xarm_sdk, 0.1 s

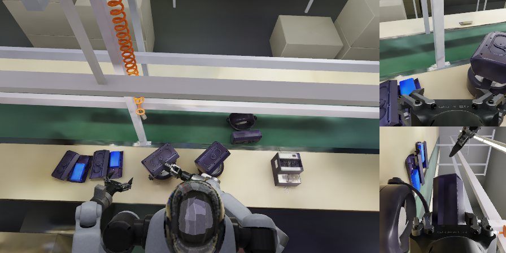R 370 157 163, 43 90 -1, 0 1 100, 62. L 305 347 176, 79 -21 -58, -26 -96 -2, 102. Camera -86 19 1341, 51 0 -86, 3 -100 2
right.set_servo_cartesian([370.1, 157.3, 163.1, 90.4, 0.1, 154.7])
right.set_gripper_position(522)
left.set_servo_cartesian([304.8, 346.7, 176.3, -178.4, -54.5, -16.6])
left.set_gripper_position(850)

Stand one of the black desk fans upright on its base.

right.set_servo_cartesian([368.5, 157.5, 165.8, 89.7, 0.0, 154.7])
right.set_gripper_position(185)
